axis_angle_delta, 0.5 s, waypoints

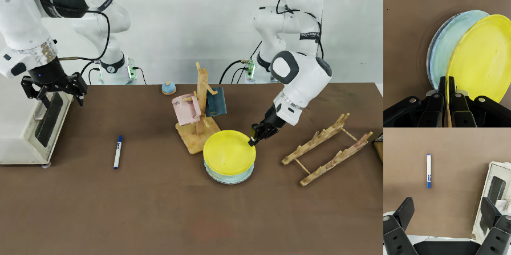R 558 -374 315, 3 1 -100, 7 -100 -1, 88. L 548 204 87, 19 -46 -87, 32 -81 50, 6. Camera 1066 -35 892, -59 2 -81, 3 100 1

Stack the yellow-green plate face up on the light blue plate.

left position: 0.5 0.0 -2.3; rotation: -0.52 -0.25 0.82 2.9; gripper: 0.0
